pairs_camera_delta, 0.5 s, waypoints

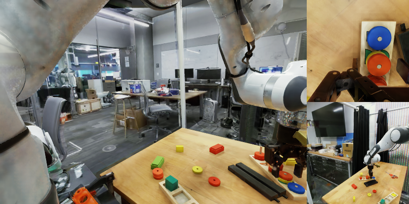R 419 229 482, 3 98 19, -100 2 3, 62. Camera 366, -3 -98 -20

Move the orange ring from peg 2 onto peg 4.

position x=-2 y=-4 z=+0 rotation rx=+0.3 ry=+0.1 rz=+0.2 grip=+1
